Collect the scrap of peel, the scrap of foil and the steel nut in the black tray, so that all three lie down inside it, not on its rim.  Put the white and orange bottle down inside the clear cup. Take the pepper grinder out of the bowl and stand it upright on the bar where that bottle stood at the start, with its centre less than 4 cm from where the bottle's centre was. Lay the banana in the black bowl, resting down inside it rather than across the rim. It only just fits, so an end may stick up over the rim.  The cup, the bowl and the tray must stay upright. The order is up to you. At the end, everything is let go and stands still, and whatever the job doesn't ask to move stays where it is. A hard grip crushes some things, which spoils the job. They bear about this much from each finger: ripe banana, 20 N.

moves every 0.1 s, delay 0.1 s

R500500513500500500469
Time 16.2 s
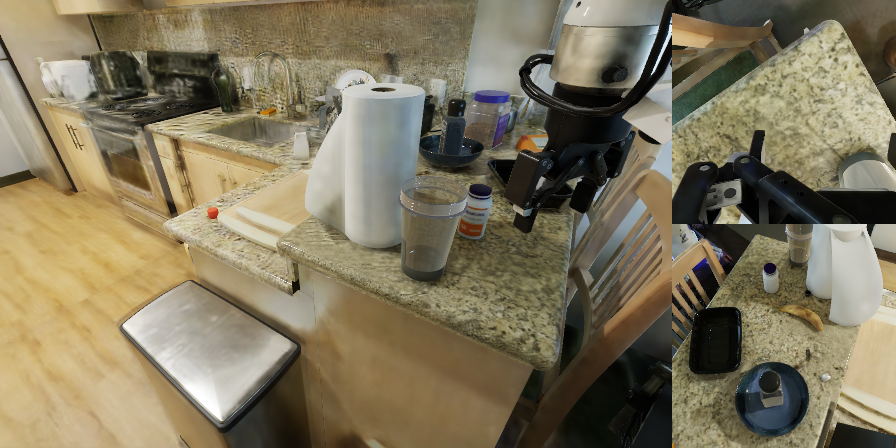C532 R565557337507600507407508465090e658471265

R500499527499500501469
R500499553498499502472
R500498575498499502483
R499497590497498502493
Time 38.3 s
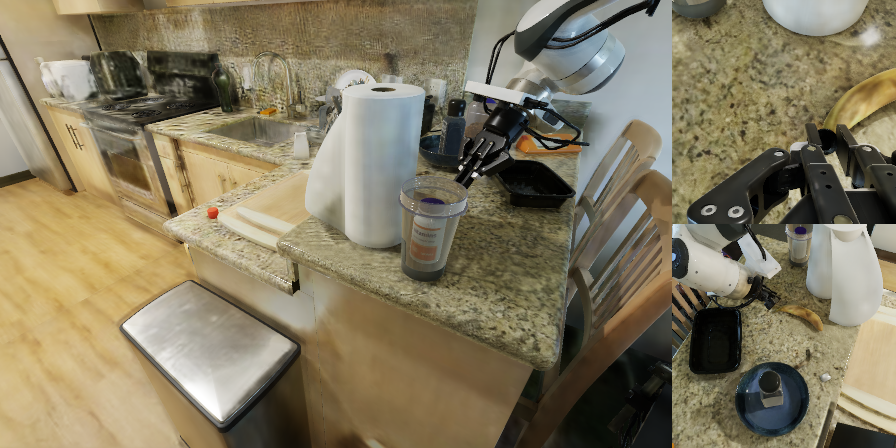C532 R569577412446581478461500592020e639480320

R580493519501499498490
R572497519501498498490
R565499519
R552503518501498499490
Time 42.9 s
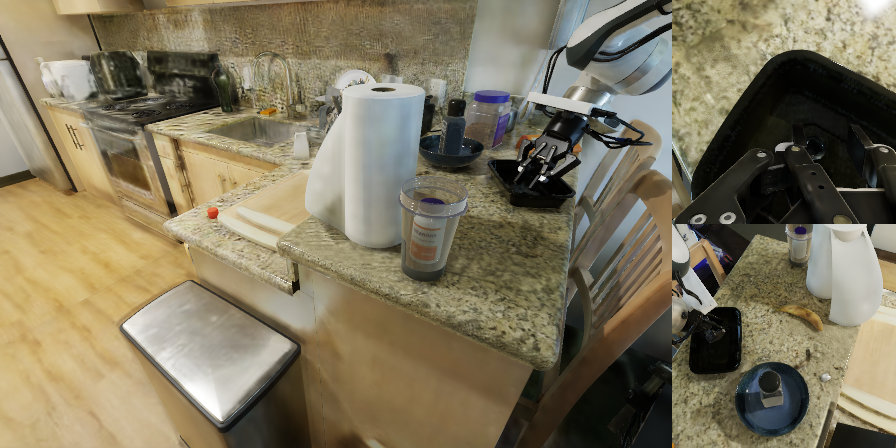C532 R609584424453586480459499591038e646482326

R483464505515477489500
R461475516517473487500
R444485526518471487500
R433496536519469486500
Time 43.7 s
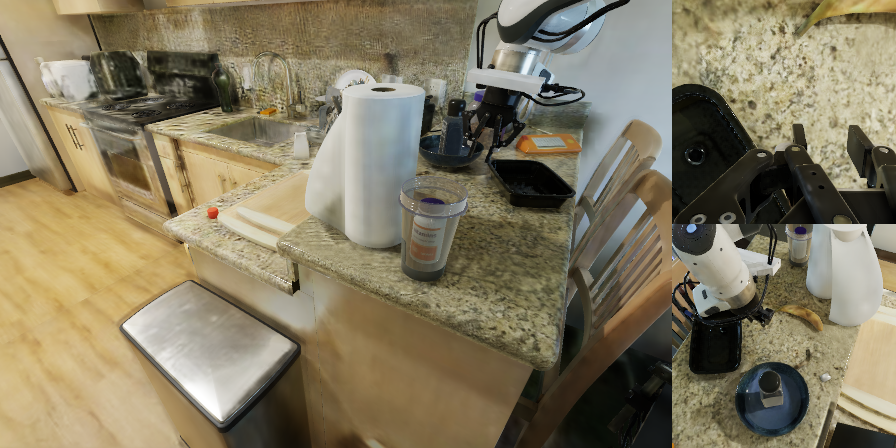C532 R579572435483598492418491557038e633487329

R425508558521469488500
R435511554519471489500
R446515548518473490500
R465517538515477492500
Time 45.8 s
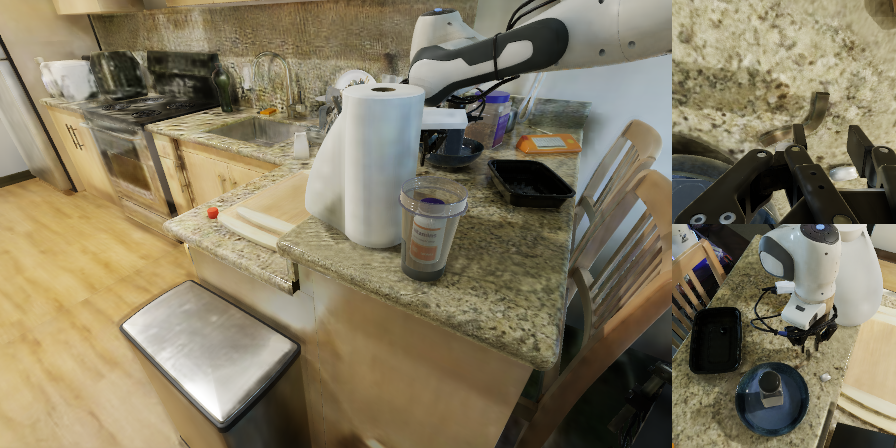C532 R550583456501597523400500505038e614510341

R502498498
hold
hold
hold
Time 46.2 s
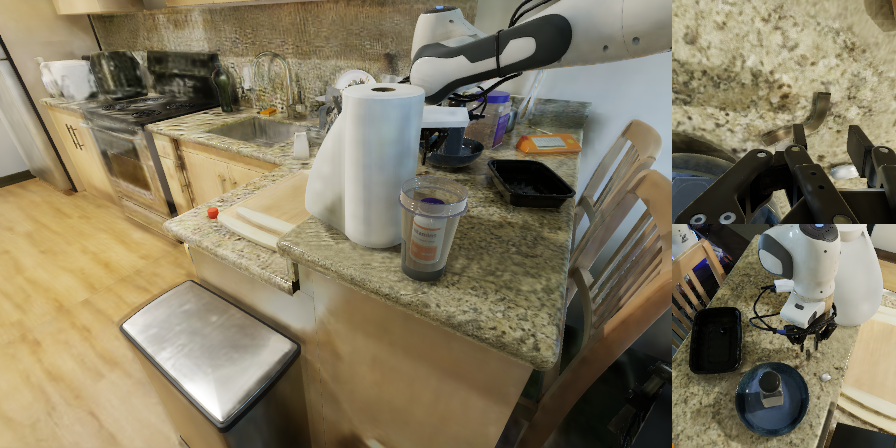C532 R550582456502597523400500505038e614509340

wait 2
R498500500
R498500500
R497507501500501500488
R497514502499502500488
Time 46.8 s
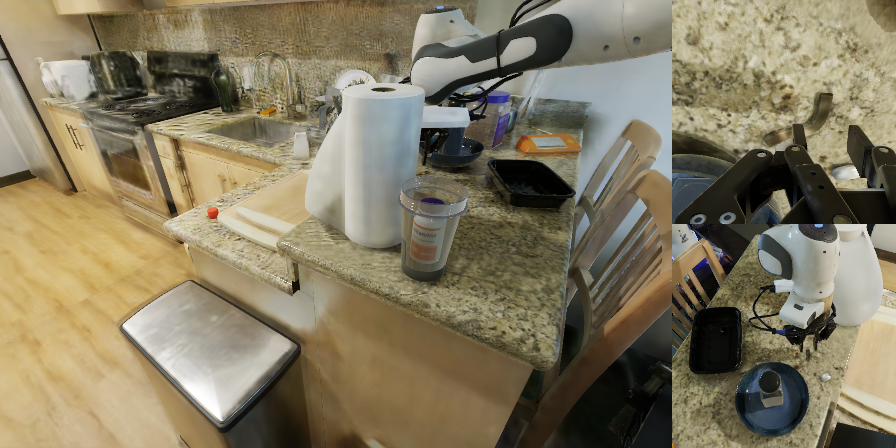C532 R551582456502597522400501505036e615508340

R497519503499502500492
R497523504
R496523504
R496521505
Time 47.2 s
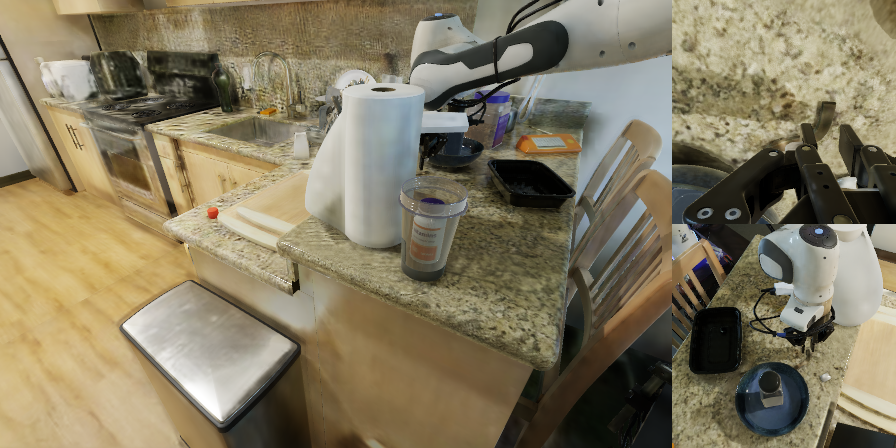C532 R551586455502598521400501505026e614510341

R496517504
R497515504
R497513504
R497512504
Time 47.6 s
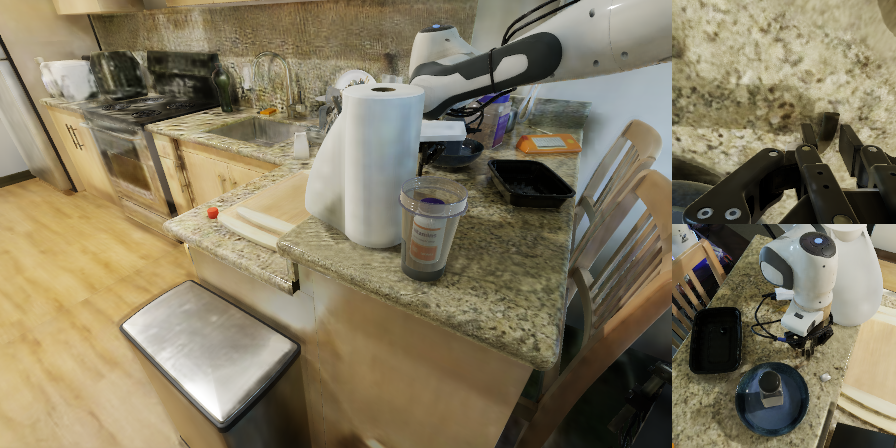C532 R550590456502598521400501504026e614511342

R497509504
R497507504
R497505504
R497505503
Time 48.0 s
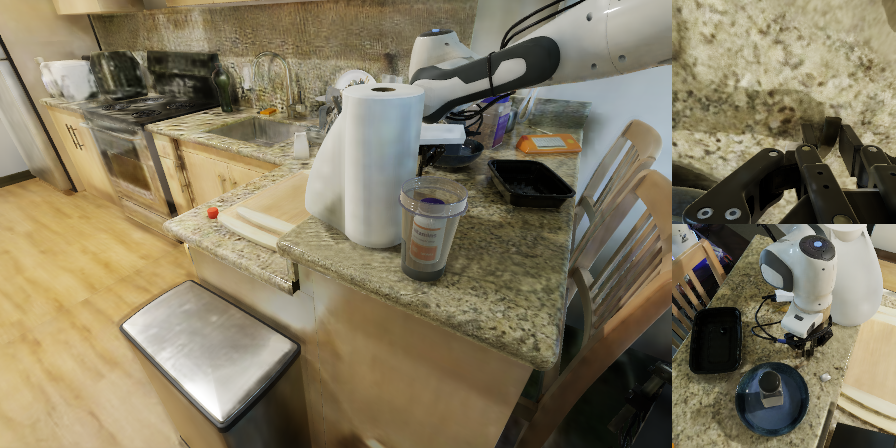C532 R550592456502598521400501504026e614511342

R497504503
R498503503
R498502503
R498502503
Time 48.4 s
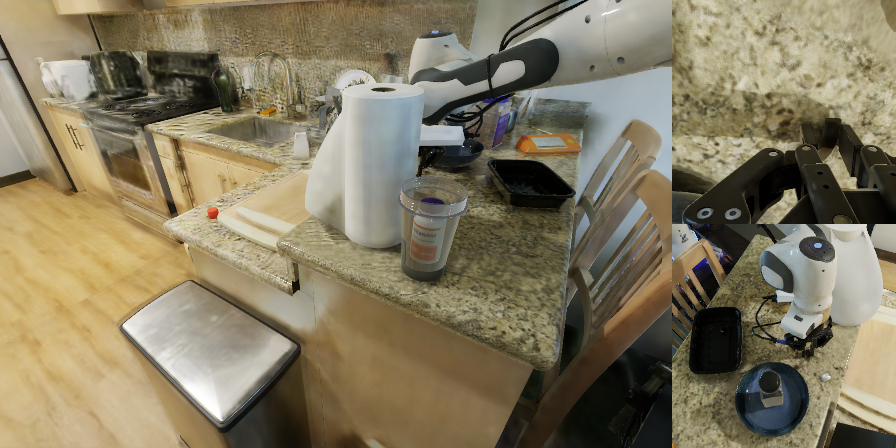C532 R550593456502598521400501506026e614512342

R498502502
R499502501
hold
hold
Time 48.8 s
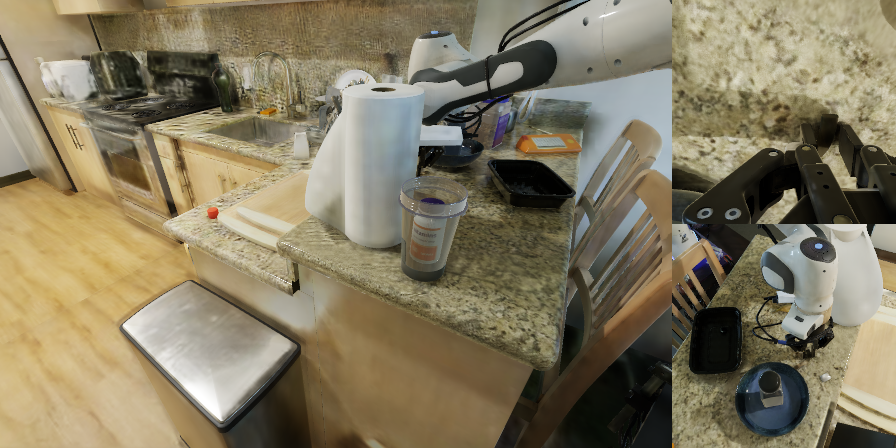C532 R550593457502598522400500507026e613513342

R501502499
R501502498
R501502498
R501502498
R501502498
R501502498
R501502498500500500475
R501502498500500500475
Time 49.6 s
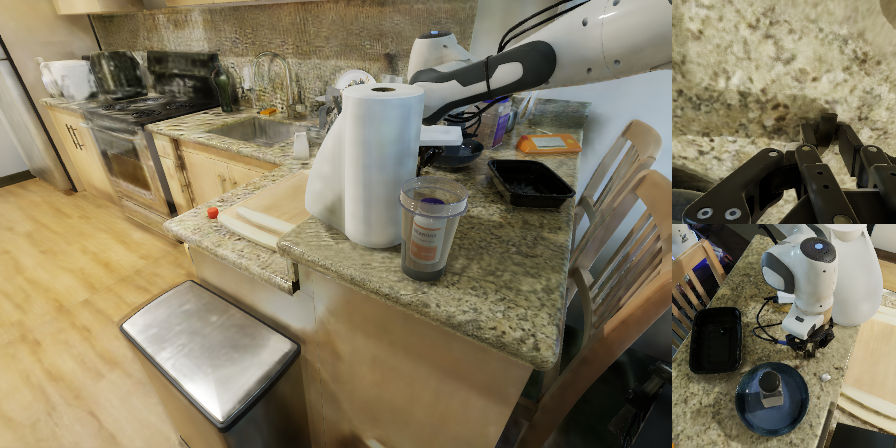C532 R550593457502598522400500507024e613513342

R500500500500500500479
R500500500500500500485
R500500500500500500486
R500500500500500500486
